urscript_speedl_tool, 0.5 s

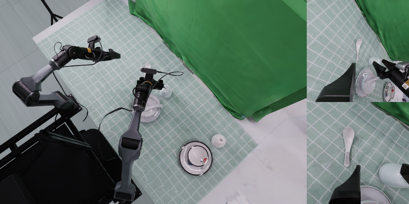R -4 1204 447, 22 83 52, 97 -13 -21, 76. L -215 1073 530, 71 67 20, 70 -67 -22, 97. Camera 1318, 0 97 26, 100 0 0

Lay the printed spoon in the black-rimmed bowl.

speedl(in_tool([-0.006, -0.070, 0.045, 0.08, 0.04, 0.15]), a=5) # right
rq_move(61) # right
speedl(in_tool([0.001, 0.001, -0.002, 0.00, 0.01, 0.01]), a=5) # left
rq_move(0) # left
